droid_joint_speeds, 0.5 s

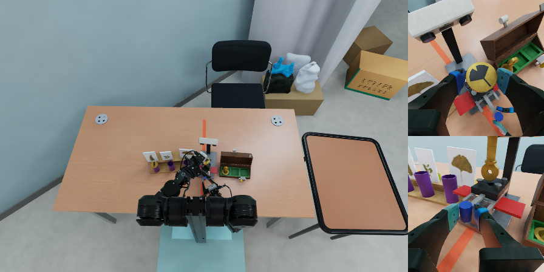R joints 4 1 -36 26 10 -2 64, 261 -22 75, 89 45 1, 45 -89 0, 18. L joints -10 -16 39 93 -15 0 32, 327 -26 167, 66 -52 -54, -64 -77 -4, 40. Camera -179 -37 1311, 50 2 -87, 1 -100 -1

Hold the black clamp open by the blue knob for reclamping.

[-0.13, 0.02, -0.01, 0.11, -0.01, -0.06, 0.02, 1.00, 0.00, 0.01, 0.01, -0.12, 0.01, -0.01, -0.11, 1.00]
